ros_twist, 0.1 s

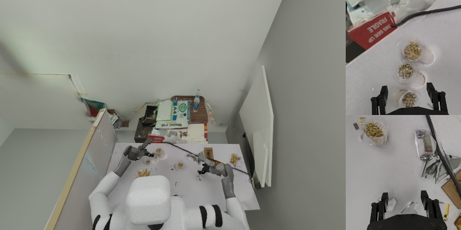R 380 -320 100, 42 38 -82, 73 -68 5, 61. L 537 99 129, 45 -33 -83, -61 -79 -2, 72. Camera -101 -68 1325, 66 -4 -75, -7 -100 -1

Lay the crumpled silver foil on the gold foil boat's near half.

right_twist: {linear: {x: -0.027, y: -0.001, z: -0.047}, angular: {x: -0.11, y: 0.14, z: 0.15}}
right_gripper: {position: 0.060}
left_twist: {linear: {x: 0.031, y: -0.042, z: -0.008}, angular: {x: 0.03, y: 0.06, z: -0.11}}
left_gripper: {position: 0.072}
